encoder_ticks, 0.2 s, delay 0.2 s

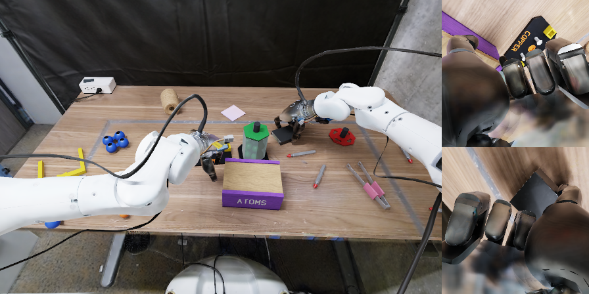R joints -12 -37 -49 -63 -59 28 24, 675 -222 17, 8 -16 -98, -91 -41 0, 64, tips -29 -125 243, -28 -206 243, -3 -138 146, 20 -138 142, 36 -148 131. L joints 15 51 83 -137 58 59 -46, 437 50 101, 0 0 -100, 100 -6 0, 42, tips -31 142 231, -33 194 231, -6 148 137, 11 154 130, 27 162 117. Camera 30 23 631, 68 1 -73, 1 -100 -1
1914,1622,1487,1335,1382,2365,2319,64,-29,-125,243,-28,-206,243,-3,-138,146,20,-138,142,36,-148,131,2224,2631,2998,484,2708,2718,1524,42,-31,142,231,-33,194,231,-6,148,137,11,154,130,27,162,117

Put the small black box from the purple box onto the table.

1914,1622,1486,1335,1382,2365,2319,89,-30,-122,243,-29,-209,243,-3,-138,146,20,-138,142,36,-148,131,2223,2629,2999,485,2709,2719,1523,42,-31,142,231,-33,194,231,-6,148,137,11,154,130,27,162,117
